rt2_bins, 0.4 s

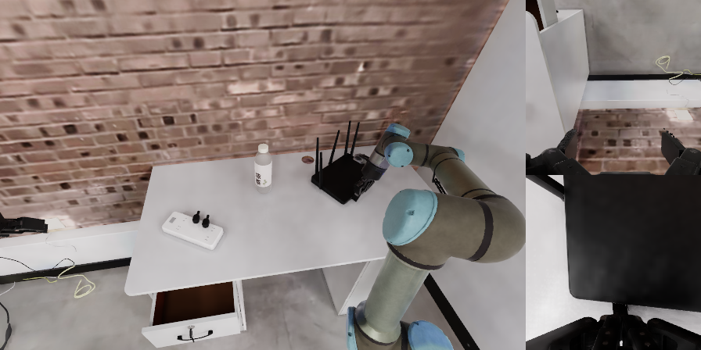R 530 -509 14, -12 32 -94, 47 -81 -34, 1. L 376 529 241, 48 -2 -88, 2 100 -1, 88. Camera -117 -16 817, 72 -12 -69, -16 -99 0

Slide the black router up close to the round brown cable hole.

0 122 125 133 128 128 128 255 128 128 128 128 128 128 0
